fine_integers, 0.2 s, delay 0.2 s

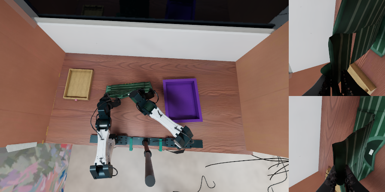R 361 69 232, 73 16 -67, -64 -18 -75, 11. L 314 299 229, 86 18 -47, -46 -11 -88, 12. Camera 73 19 1164, 26 1 -97, 4 -100 0
36108,6852,23186,-19060,14660,-6890,1132,31368,29853,22861,-16973,13640,-8279,1163

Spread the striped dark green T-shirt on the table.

30993,5596,19612,-19642,14207,-6446,0,27380,29737,18095,-17597,13751,-7692,0
